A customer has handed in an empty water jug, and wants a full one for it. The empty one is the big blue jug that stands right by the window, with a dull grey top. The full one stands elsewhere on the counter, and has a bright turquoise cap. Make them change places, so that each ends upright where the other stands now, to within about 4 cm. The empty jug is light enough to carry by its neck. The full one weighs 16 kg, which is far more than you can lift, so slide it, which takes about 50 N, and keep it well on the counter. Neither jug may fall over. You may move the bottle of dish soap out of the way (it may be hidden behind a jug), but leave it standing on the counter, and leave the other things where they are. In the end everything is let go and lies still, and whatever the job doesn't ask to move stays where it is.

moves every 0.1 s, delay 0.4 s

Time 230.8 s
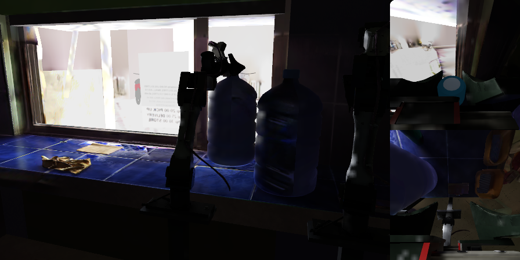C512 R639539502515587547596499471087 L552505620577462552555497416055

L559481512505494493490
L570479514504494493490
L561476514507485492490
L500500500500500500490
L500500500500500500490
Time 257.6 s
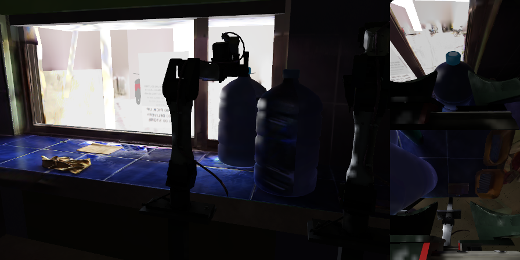C512 R639539502515587547596499471087 L546508591546483587588500453086

L504505458496510501500
L504506459495510501500
L504506460495510501500
L508506459496511501500
L511506459496511501500
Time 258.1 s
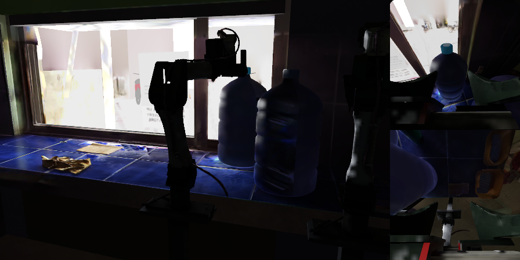C512 R639539502515587547596499471087 L542508572554488584584500446086

L513507460495512502500
L517507462495512502500
L521507463496513502500
L523507463496513502500
L526508466496513502500
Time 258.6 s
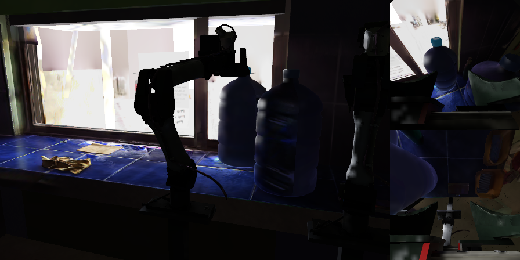C512 R639539502515587547596499471087 L542508553563493577577500437086

L529507468497513502500
L530508470497512502500
L534509476496510503500
L535508483497508503500
L534507491497506502500
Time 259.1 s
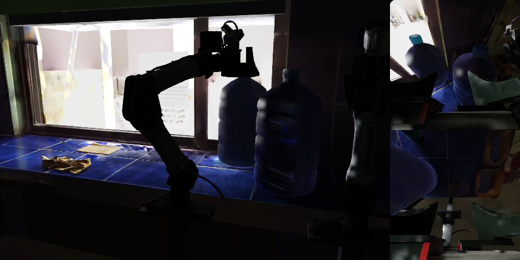C512 R639539502515587547596499471087 L549509535577497564564499423086

L530503496498505501500
L527500502499503501500
L522496505
L520493507
L518492507
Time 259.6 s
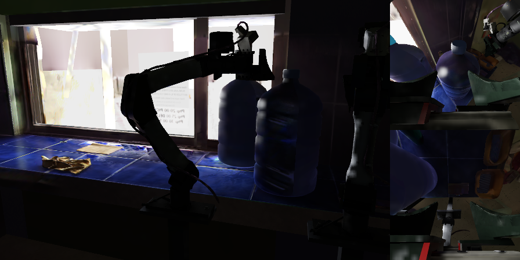C512 R639539502515587547596499471087 L561512524586501551551499414086

L517491506
L516491506
L516492506
L516492507
L514493506500501498500
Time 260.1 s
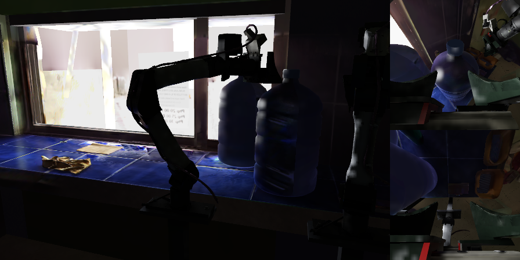C512 R639539502515587547596499471087 L567514525587503549549499413086

L512492504
L510492503
L509492503
L509493503
L509492503
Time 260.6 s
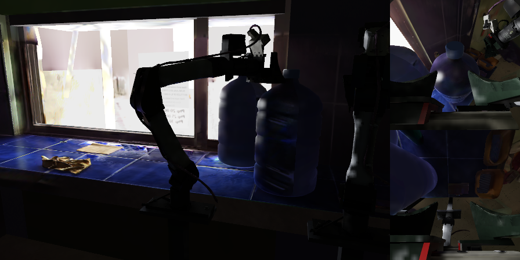C512 R639539502515587547596499471087 L570514526587503549549499413086

L507495502
L504497501
L502498500
L501498500
hold
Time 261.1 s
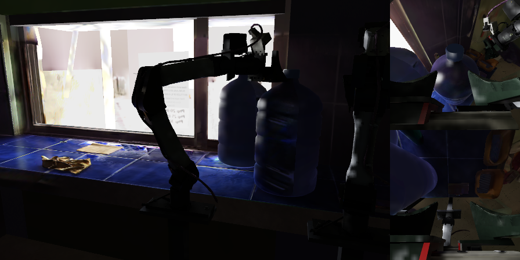C512 R639539502515587547596499471087 L572513527587502549549499413086

hold
hold
hold
L510501503
L520502507
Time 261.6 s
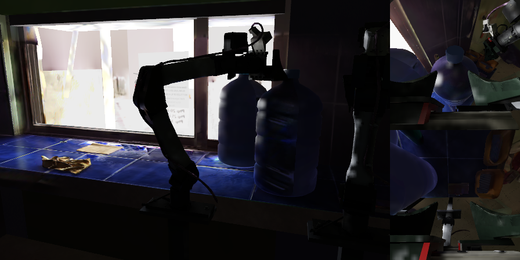C512 R639539502515587547596499471087 L572512527587502549549498413086

L528504511
L530505514
L529503516
L528500516
L518500510
L513500508
L512498507
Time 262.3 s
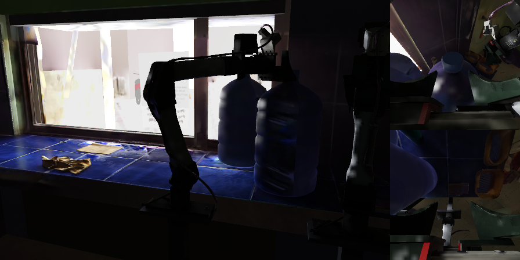C512 R639539502515587547596499471087 L582513531588502548548498412086

L509498506500499500460
L505501503500499501460
L501502501500499500460
L500501501500499500460
L500501501500499500460
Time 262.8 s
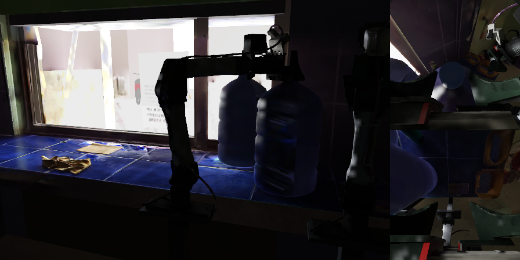C512 R639539502515587547596499471087 L590513535588502548548498412077

L500501501500499500460
L500493501
L499484500
L498475500
L496466499
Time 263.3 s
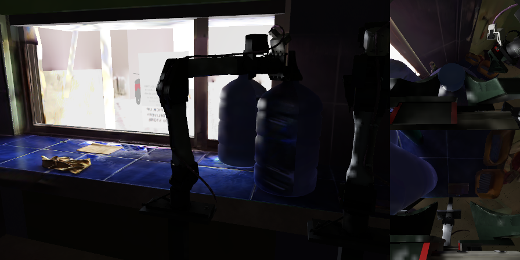C512 R639539502515587547596499471087 L591513536588502548548498412057

L495467498502500496490
L494467497503500494490
L493467496504500493490
L493467497504500493490
L493468496504500492490
